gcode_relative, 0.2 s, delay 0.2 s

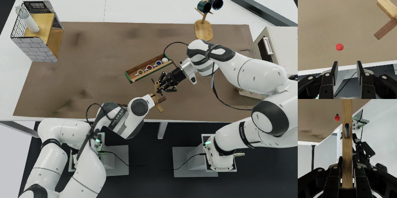R 244 -24 190, -45 79 -41, -87 -49 1, 19. L 153 109 106, 30 15 -94, -17 -96 -21, 37. Camera -203 21 1079, 40 0 -92, 1 -100 0

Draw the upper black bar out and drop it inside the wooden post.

T1 G91 G1 X0.0 Y0.0 Z0.0 A0.0 B0.0 C0.0 S0.4
T2 G91 G1 X-5.4 Y-9.6 Z12.7 A2.2 B1.5 C-7.7 S36.2
